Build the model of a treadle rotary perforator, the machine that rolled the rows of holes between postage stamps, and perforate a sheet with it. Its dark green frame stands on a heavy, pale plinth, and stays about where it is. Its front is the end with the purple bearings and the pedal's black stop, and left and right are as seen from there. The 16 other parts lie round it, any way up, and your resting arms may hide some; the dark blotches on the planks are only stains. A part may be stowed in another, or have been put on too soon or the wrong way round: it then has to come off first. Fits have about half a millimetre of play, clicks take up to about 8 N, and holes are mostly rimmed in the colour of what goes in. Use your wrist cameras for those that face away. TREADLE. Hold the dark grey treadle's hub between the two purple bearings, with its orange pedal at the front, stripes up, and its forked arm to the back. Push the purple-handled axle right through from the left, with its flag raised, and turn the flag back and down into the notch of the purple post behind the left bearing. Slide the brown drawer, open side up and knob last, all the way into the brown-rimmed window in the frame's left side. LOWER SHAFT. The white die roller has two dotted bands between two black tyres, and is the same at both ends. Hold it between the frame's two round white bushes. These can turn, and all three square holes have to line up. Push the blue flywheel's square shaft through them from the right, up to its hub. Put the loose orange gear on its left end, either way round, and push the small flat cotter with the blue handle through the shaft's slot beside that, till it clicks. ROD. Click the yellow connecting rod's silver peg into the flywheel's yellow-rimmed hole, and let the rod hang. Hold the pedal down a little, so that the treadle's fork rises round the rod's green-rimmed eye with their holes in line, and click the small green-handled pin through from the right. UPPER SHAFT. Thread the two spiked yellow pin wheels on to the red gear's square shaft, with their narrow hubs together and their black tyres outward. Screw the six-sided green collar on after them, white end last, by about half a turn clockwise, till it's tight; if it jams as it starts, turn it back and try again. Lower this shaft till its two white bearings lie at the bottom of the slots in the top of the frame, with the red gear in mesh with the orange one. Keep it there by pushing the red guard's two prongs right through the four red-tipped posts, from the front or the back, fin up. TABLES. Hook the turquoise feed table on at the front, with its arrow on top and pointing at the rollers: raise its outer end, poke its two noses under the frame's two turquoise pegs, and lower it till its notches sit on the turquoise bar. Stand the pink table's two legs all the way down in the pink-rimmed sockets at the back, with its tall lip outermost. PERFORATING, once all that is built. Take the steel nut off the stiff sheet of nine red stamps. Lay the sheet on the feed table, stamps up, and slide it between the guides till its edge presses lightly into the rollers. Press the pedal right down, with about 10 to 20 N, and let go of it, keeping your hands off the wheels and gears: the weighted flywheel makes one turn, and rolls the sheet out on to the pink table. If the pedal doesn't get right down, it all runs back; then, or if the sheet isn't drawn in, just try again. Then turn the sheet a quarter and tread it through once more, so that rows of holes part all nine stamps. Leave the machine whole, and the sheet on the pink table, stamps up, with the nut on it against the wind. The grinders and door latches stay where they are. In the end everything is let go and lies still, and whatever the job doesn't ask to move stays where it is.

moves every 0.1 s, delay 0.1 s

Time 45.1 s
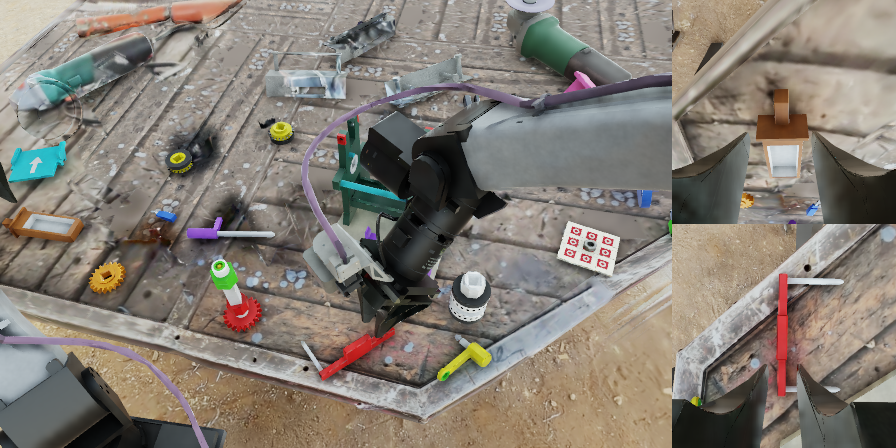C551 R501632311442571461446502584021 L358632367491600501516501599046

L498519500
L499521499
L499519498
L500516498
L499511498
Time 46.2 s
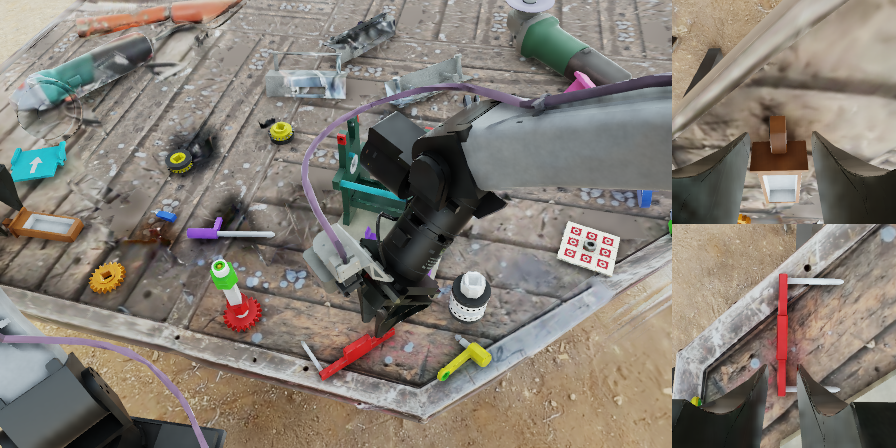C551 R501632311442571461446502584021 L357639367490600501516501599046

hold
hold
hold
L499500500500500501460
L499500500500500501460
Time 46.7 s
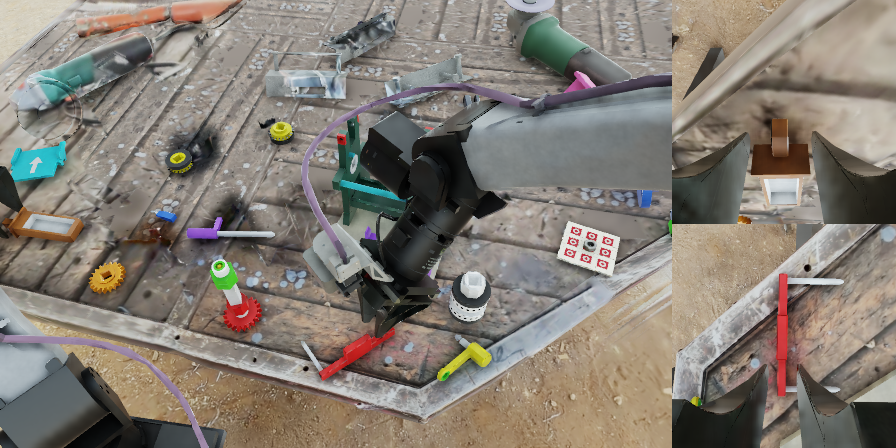C551 R501632311442571461446502584021 L357639367490600500516501599036

L500500500500500501474
L501500499500500500489
L501500499500500500489
L501500499500500500489
L497483503502500503490
L494466507505500505490
L502457510505501505490
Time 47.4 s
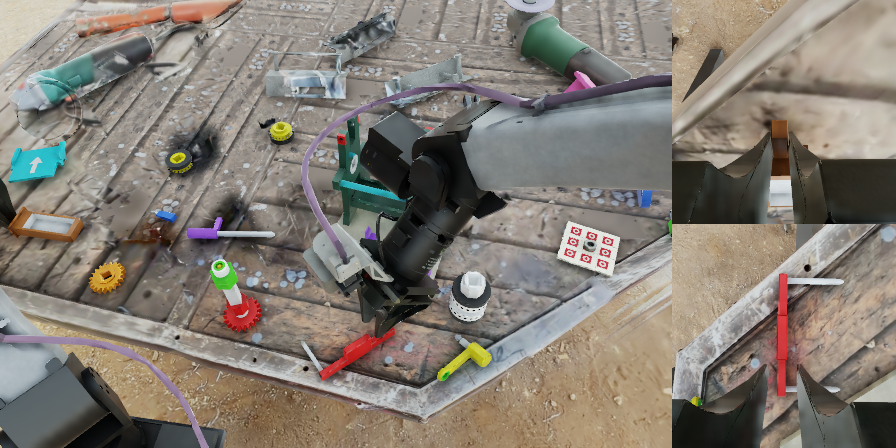C551 R501632311442571461446502584021 L357639367490599500516501599012

L508449514506503505490
L530450515507504502490
L551453516508505499490
L570457518508505498490
L578463519508505498490
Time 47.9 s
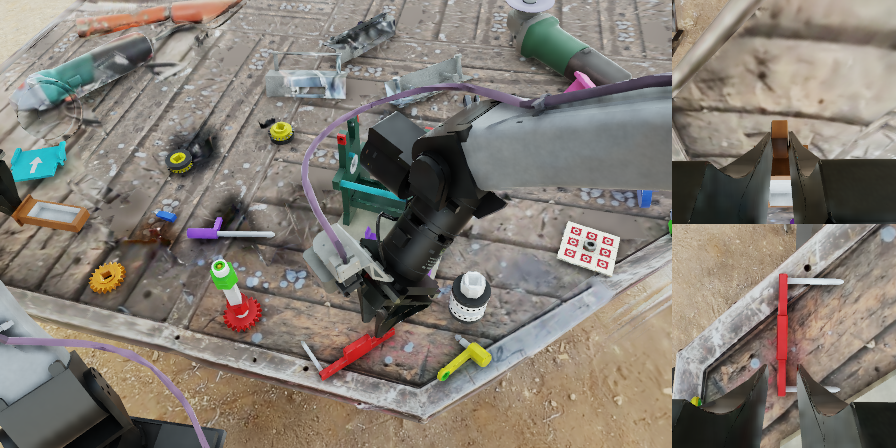C551 R501632311442571461446502584021 L366631367490600500520502598012

L581468518507504497490
L581470517507503497490
L581472513506502497490
L582473510505501496490
L582476510504501496490
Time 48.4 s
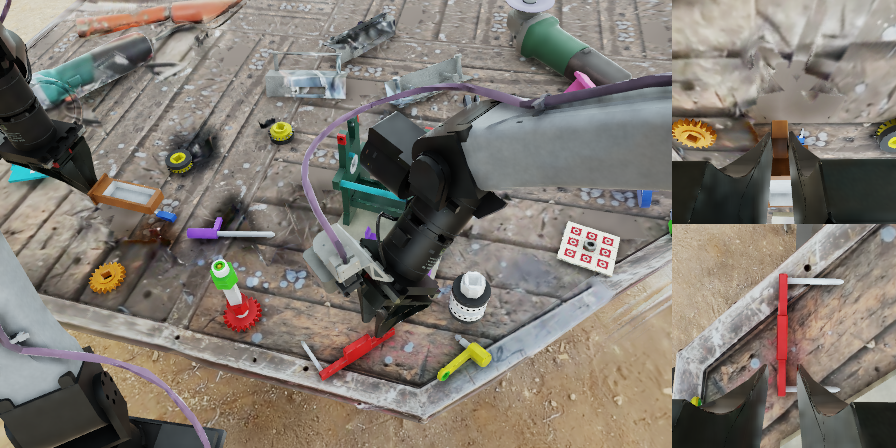C551 R501632311442571461446502584021 L399626371494600500530502595012

L582479511504501495490
L575485517505499497490
L569490522505498499490
L571492521505498498490
L575494520503499497490
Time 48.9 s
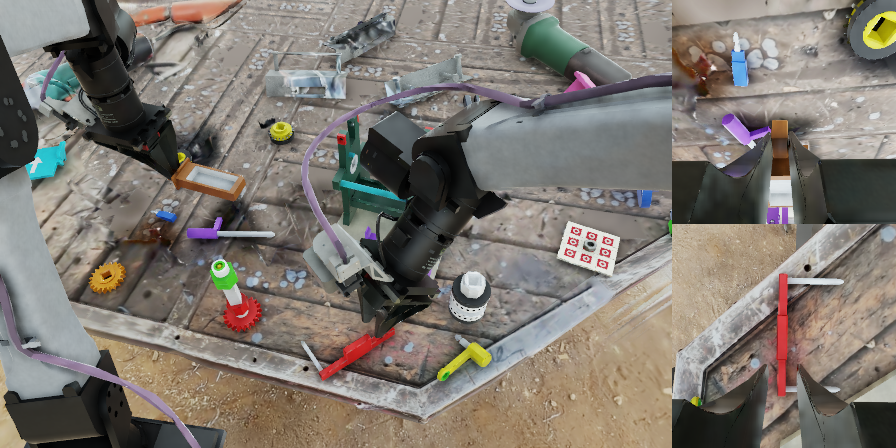C551 R501632311442571461446502584021 L429625376496600501536501593012

L577498518502500497490
L577500516502500497490
L564498510501499497490
L552495507501498497490
L532489501502497497490
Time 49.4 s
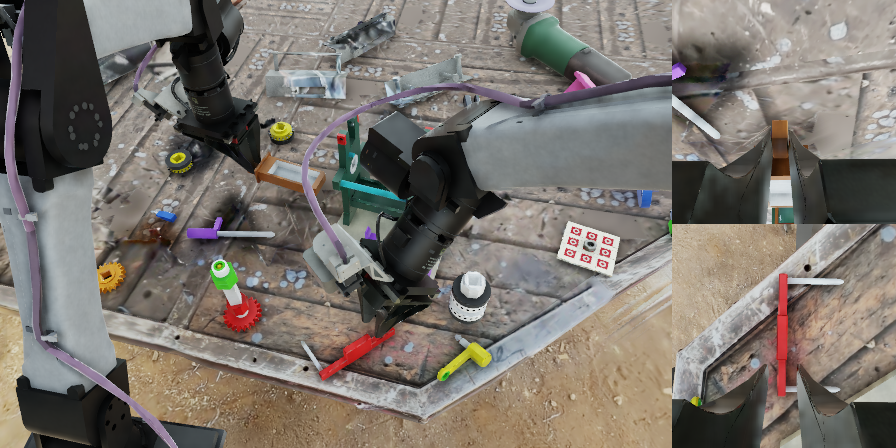C551 R501632311442571461446502584021 L458628380496600501541501591012

L518484497503497497490
L510492496500498497490
L507500495498498498490
L507499496
L507498496
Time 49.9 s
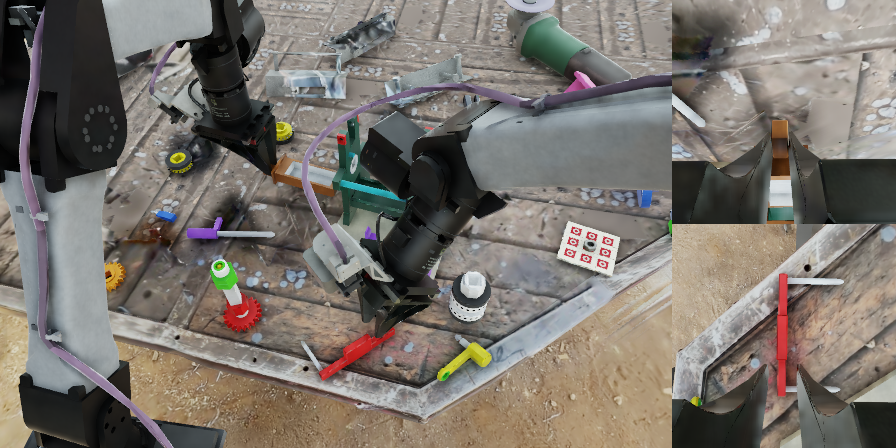C551 R501632311442571461446502584021 L462629380496600500539502592012

L507498497
L507498497
L507498497
L507498497
L506498497
L505498497
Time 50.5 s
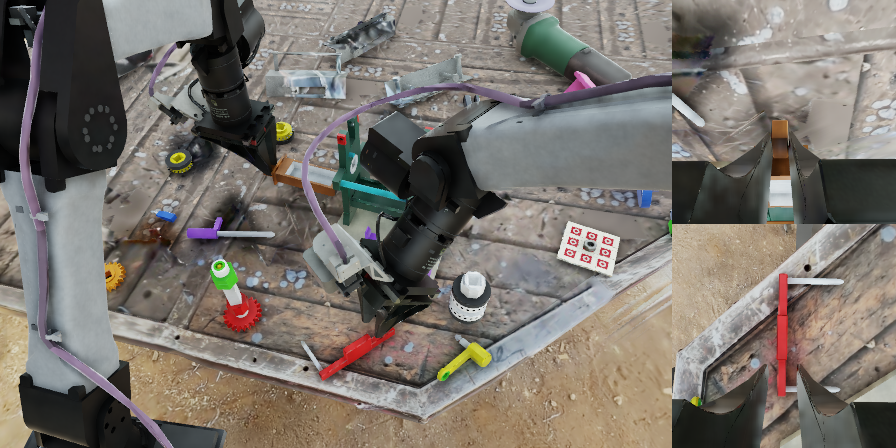C551 R501632311442571461446502584021 L462629380496600500537502593012

L504498498
L502498499
hold
hold
hold
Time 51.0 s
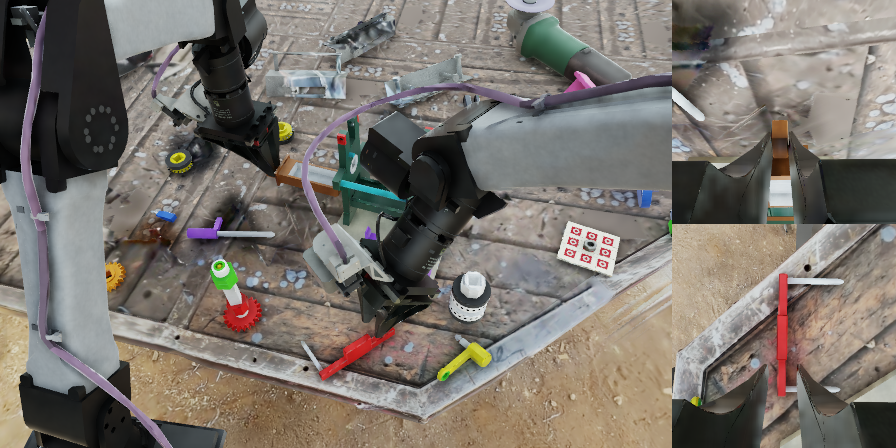C551 R501632311442571461446503584021 L464629379497600499538502593012

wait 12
L501498501
L501498501
L501497502
L502497502500499501490
L502497503
L503498504
L502500503
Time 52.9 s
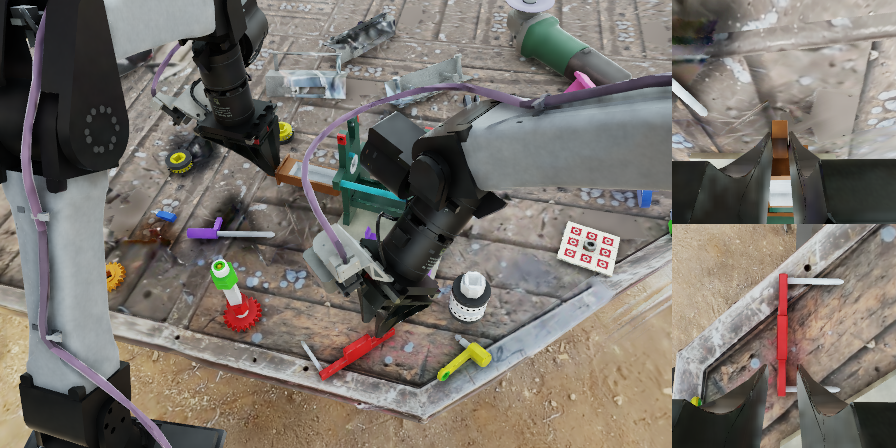C551 R501632311442571461446503584021 L464628379497600498537503593012

L502501502
L501501502
L501502501
L501503500
L501503499
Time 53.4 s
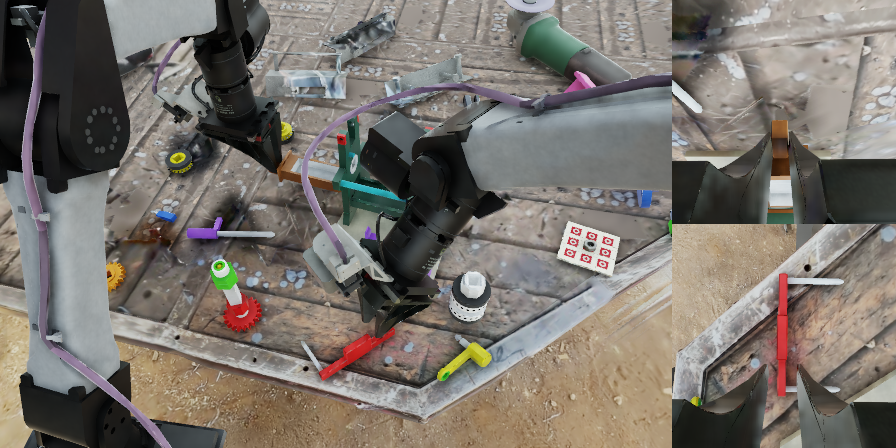C551 R501632311442571461446503584021 L465627379497600499537502593012

L501503499
L500504499
L500504499
L500504499
L501503499
L501503499
L501502499
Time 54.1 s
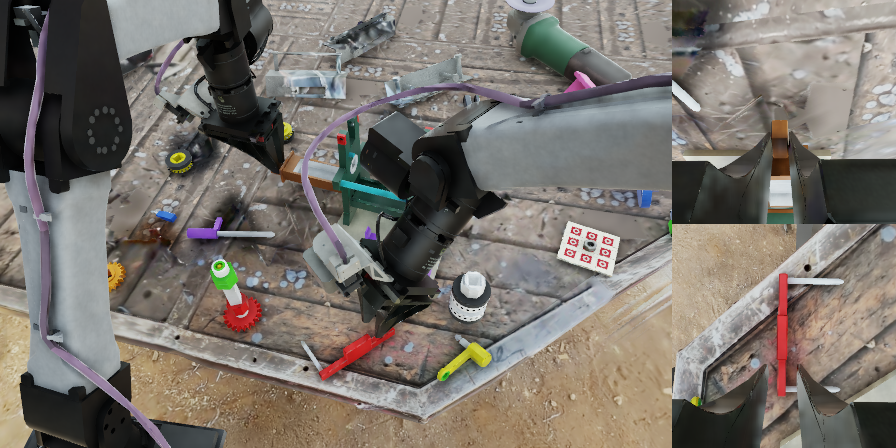C551 R501632311442571461446503584021 L466627379497600499537502593012

hold
L500501499
hold
L500501499
hold
L501501499
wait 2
L501501499
L502501498
L503501498
L505501497
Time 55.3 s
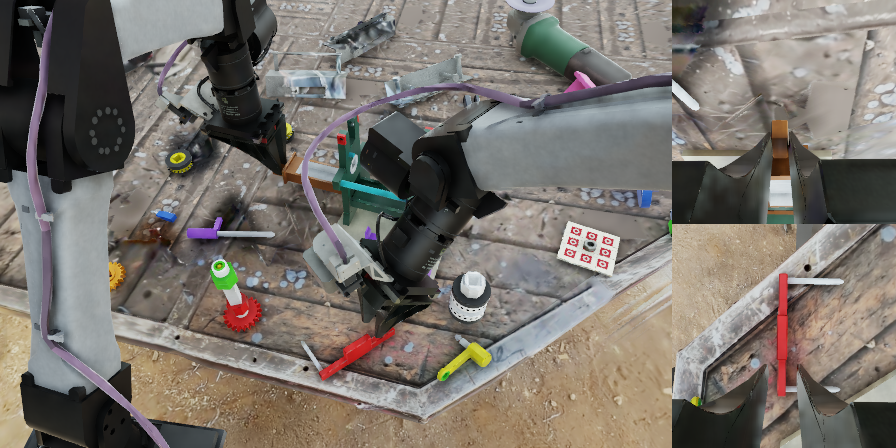C551 R501632311442571461446503584021 L466628379496600499537503593012

L507501496500501499490
L510500495
L512500493499501497490
L512500493498501497490
L514500492498501497490
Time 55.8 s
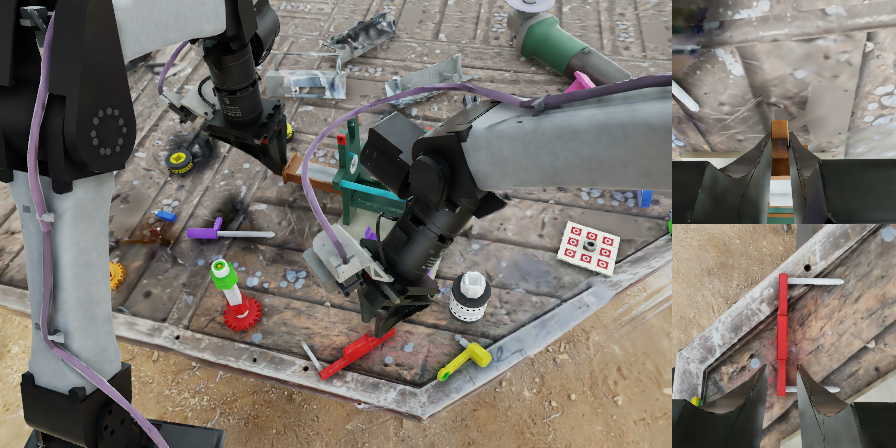C551 R501632311442571461446503584021 L466628379495600499536503593012

L517500492499501497490
L519500491499501497490
L521500490499501497490
L524500489498501496490
L525500487498501495490
L528499487498501493490
